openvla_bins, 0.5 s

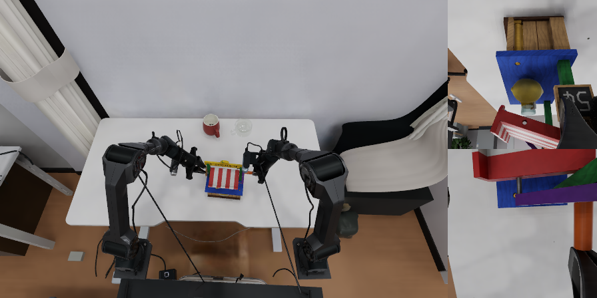R 133 103 1035, -25 48 84, 12 -85 52, 0. L -91 89 1062, 62 45 65, 8 -86 51, 16. Camera 1090, -1 -52 -85

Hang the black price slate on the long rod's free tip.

128 128 128 128 128 128 0 127 128 128 128 128 128 40
